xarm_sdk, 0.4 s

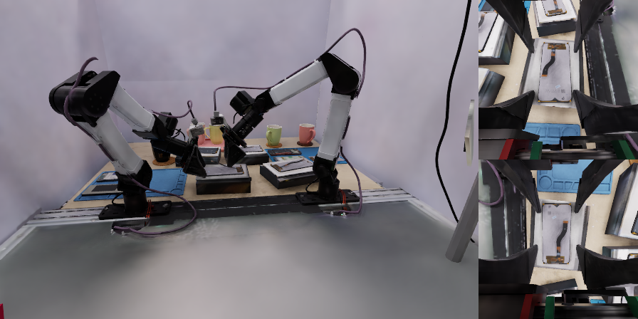R 160 14 104, -3 70 -71, 100 4 -1, 85. L 158 101 72, 3 -90 -44, -100 -3 0, 85. Camera -662 72 419, 93 -11 -36, -12 -99 0
right.set_servo_cartesian([160.3, 14.3, 104.0, -179.3, -44.6, 91.7])
right.set_gripper_position(841)
left.set_servo_cartesian([158.4, 101.5, 72.4, 179.9, -64.1, -88.0])
left.set_gripper_position(845)

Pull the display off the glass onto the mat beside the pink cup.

right.set_servo_cartesian([161.6, 14.4, 98.7, -180.3, -43.8, 91.5])
right.set_gripper_position(848)
left.set_servo_cartesian([155.7, 100.7, 66.7, 178.5, -63.7, -87.6])
left.set_gripper_position(850)
